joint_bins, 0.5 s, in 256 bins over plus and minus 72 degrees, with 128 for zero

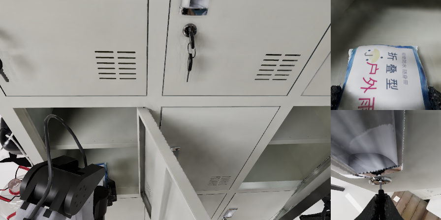R joints -51 119 41 -13 -47 -80, 255 -397 141, 55 47 -69, 53 -84 -15, 7. L joints -20 170 61 81 -28 -12, 448 199 13, 88 18 -43, 18 -98 -4, 84. Camera 77 36 767, 68 -10 -73, -7 -100 7

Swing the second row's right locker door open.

119 138 147 100 134 100 5 128 128 128 127 129 128 212
